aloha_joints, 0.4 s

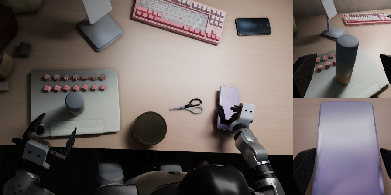R joints 7 -60 11 -5 68 18 -13, 266 -303 36, 73 -7 -67, -9 -100 1, 79. L joints 15 19 74 -38 -21 46 -84, 164 279 204, 89 -37 -26, -37 -93 5, 82. Camera 131 208 884, 17 -22 -96, 4 -97 23
[0.268, 0.324, 1.296, -0.657, -0.360, 0.808, -1.468, 1.00, 0.115, -1.053, 0.185, -0.082, 1.181, 0.314, -0.225, 0.96]

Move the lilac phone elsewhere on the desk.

[0.268, 0.324, 1.296, -0.657, -0.360, 0.808, -1.468, 1.00, 0.206, -1.072, 0.042, -0.018, 1.326, 0.308, -0.307, 0.73]
